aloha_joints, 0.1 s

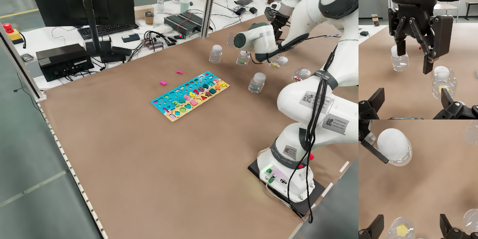R joints 18 29 23 -102 -16 134 -1, 535 -107 150, 8 5 -100, 75 -66 3, 87. L joints -71 42 39 -109 -122 116 134, 522 -21 151, 9 -92 -39, -100 -9 -1, 88. Camera -45 1146 775, 48 -46 -75, -62 -78 8
[-1.236, 0.740, 0.689, -1.900, -2.137, 2.030, 2.330, 1.00, 0.306, 0.512, 0.406, -1.772, -0.278, 2.338, -0.020, 1.00]

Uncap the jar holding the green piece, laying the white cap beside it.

[-1.202, 0.727, 0.706, -1.901, -2.093, 1.988, 2.314, 1.00, 0.355, 0.568, 0.381, -1.672, -0.286, 2.296, 0.076, 1.00]
